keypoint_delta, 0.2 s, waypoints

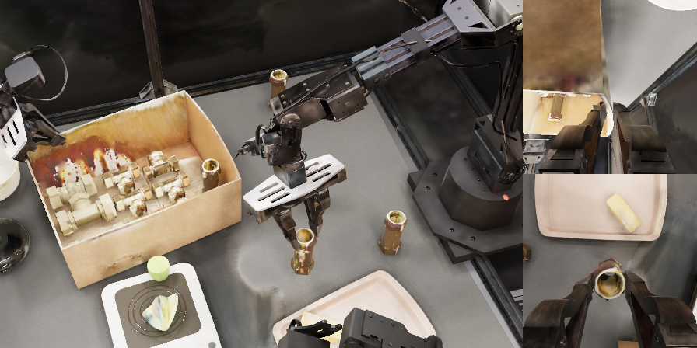R 66 892 608, 14 96 -23, -85 0 -53, 29. L -339 900 816, 60 73 33, -47 0 88, 6. Camera 1022, 0 77 63, 100 0 0

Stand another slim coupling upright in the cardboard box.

R476471525470500485518500515 L498504500501504491495504501
